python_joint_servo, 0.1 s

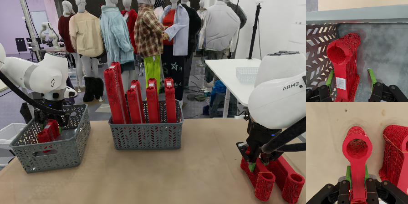R joints 23 -17 -11 -151 -5 133 18, 398 -329 69, 0 0 -100, -2 -100 0, 18. L joints -13 25 13 -98 14 118 -17, 645 454 64, -5 30 -95, 14 -94 -31, 61. Camera -40 -44 507, 90 5 -42, 3 -100 -5
right.servo_j([0.405, -0.302, -0.200, -2.629, -0.090, 2.314, 0.319])
right.gripper.move(0.018)
left.servo_j([-0.233, 0.431, 0.224, -1.714, 0.251, 2.062, -0.304])
left.gripper.move(0.061)

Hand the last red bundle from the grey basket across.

right.servo_j([0.405, -0.295, -0.201, -2.629, -0.088, 2.321, 0.317])
right.gripper.move(0.000)
left.servo_j([-0.234, 0.427, 0.224, -1.719, 0.252, 2.067, -0.315])
left.gripper.move(0.020)
